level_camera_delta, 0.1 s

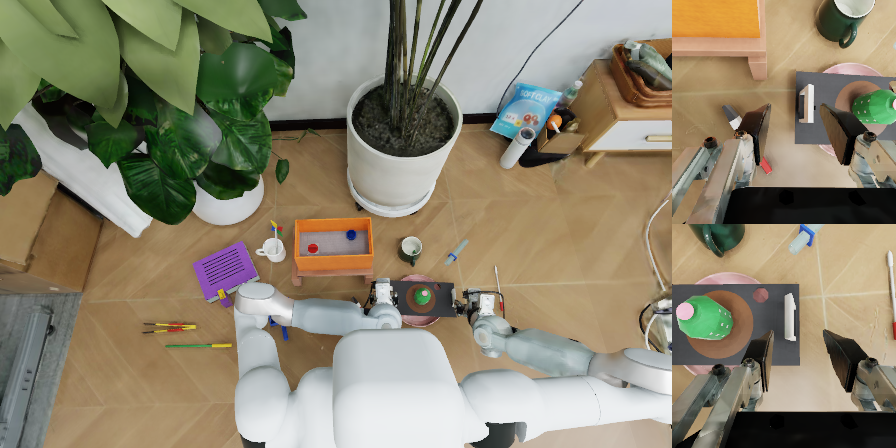R 424 1317 295, 2 86 50, 100 0 -5, 44. L 143 1283 320, 11 86 50, 99 -11 -3, 43. Camera 1506, -2 91 41, 100 2 0

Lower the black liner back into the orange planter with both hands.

R500500500500500500501 L512513494500502501501
